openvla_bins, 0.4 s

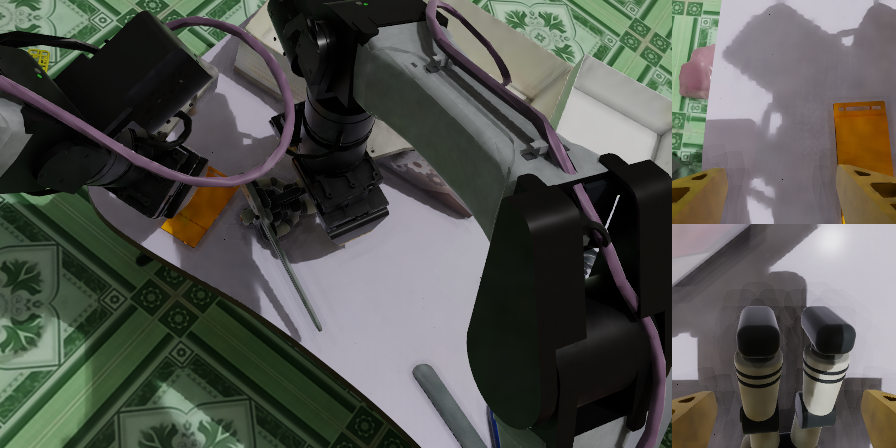R -12 -35 764, -10 37 92, 46 84 -29, 75. L -169 -61 714, 5 -4 100, 84 54 -2, 56. Camera 676, 25 -44 -86

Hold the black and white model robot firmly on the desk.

128 128 128 128 128 128 86 128 128 128 128 128 128 150
